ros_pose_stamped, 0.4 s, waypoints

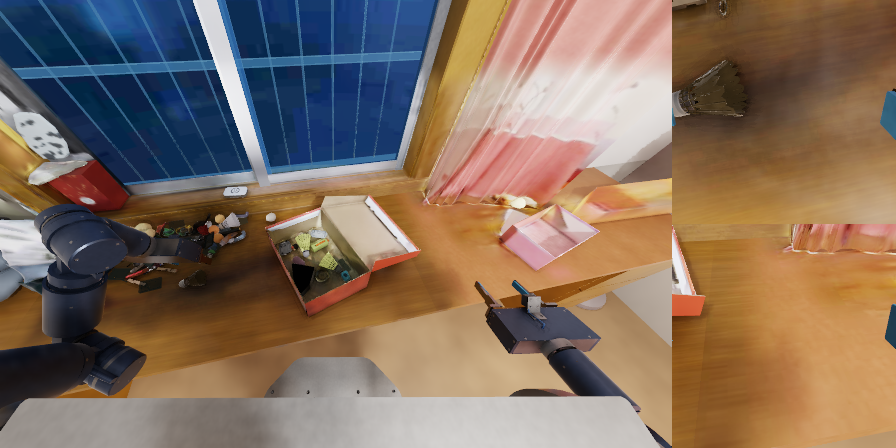R 379 -427 192, 93 1 -38, 2 -100 3, 91. L 470 418 159, 31 -4 -95, -1 -100 4, 92. Base. Camera 152 -3 716, 64 -1 -77, 0 -100 1
right_pose: {position: {x: 0.3793, y: -0.4268, z: 0.1923}, orientation: {x: 0.829, y: 0.015, z: 0.558, w: 0.005}}
right_gripper: {position: 0.0914}
left_pose: {position: {x: 0.4703, y: 0.4180, z: 0.1593}, orientation: {x: 0.987, y: -0.001, z: 0.158, w: 0.019}}
left_gripper: {position: 0.0916}
base: {forward: 0.0000, left: 0.0000, turn_left: 0.000}

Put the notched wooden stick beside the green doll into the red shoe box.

left_pose: {position: {x: 0.4702, y: 0.4179, z: 0.1592}, orientation: {x: 0.987, y: -0.001, z: 0.158, w: 0.019}}
base: {forward: 0.0058, left: 0.0010, turn_left: -0.040}
